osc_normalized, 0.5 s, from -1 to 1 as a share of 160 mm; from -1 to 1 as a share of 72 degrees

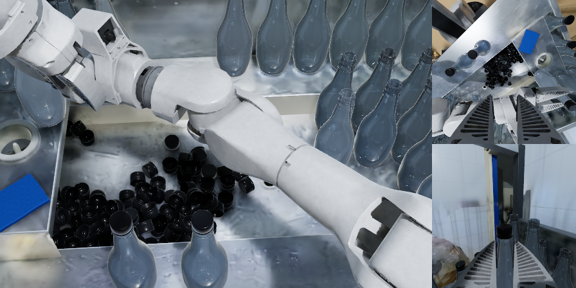R 696 278 339, 52 84 -13, 85 -53 1, 35. L 515 156 427, 29 -18 -94, 60 80 3, 49. Camera 20 17 981, 59 -3 -81, -6 -100 0

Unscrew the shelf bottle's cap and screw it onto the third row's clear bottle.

[-0.409, -0.423, 0.066, -0.059, -0.110, 0.089, 1.00, 0.001, 0.000, 0.002, -0.001, 0.000, 0.001, 0.16]
